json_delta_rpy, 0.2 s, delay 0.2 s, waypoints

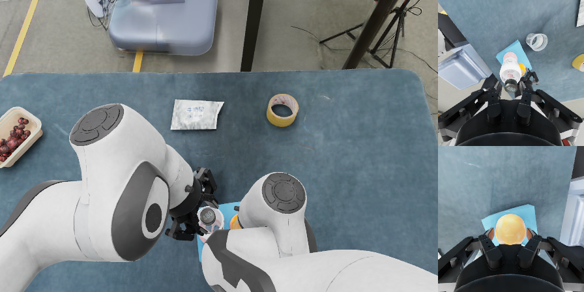R 333 -75 76, 1 13 -99, -99 14 1, 76. L 320 12 256, -14 -33 -93, 91 -41 0, 46. Camera 199 -28 871, 41 2 -91, 0 -100 -2

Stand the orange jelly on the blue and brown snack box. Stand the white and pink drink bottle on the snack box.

{"right": {"position": {"x": -0.7, "y": -9.8, "z": 39.2}, "rotation": {"roll": 0.0, "pitch": 0.1, "yaw": -0.1}, "grip": 1.00}, "left": {"position": {"x": 4.6, "y": 17.7, "z": 31.1}, "rotation": {"roll": -0.1, "pitch": 0.2, "yaw": 0.4}, "grip": 0.83}}
